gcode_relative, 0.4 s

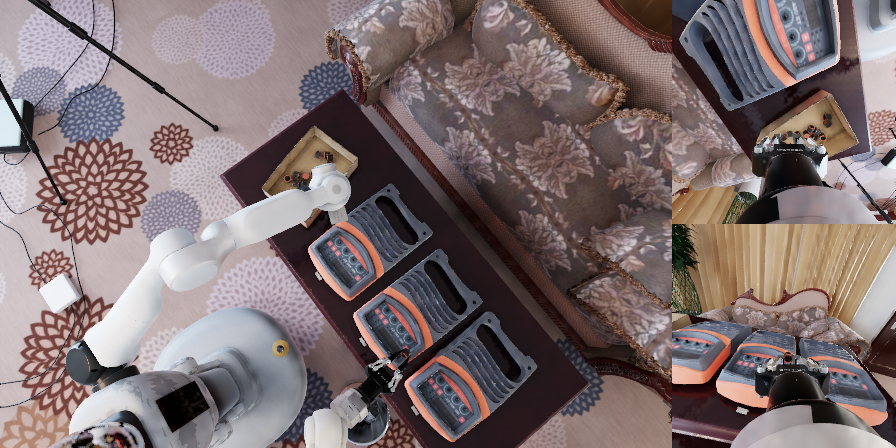R 606 -199 143, 90 9 -43, 17 -97 15, 21. L 705 308 115, 18 27 -94, -94 33 -8, 30. Camera 500 -24 1447, 11 16 -98, 84 -55 0

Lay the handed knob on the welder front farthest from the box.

T1 G91 G1 X6.0 Y-106.2 Z-0.1 A4.9 B10.3 C-8.0 S5.4
T2 G91 G1 X33.1 Y59.5 Z-21.2 A11.4 B0.5 C-8.9 S31.3
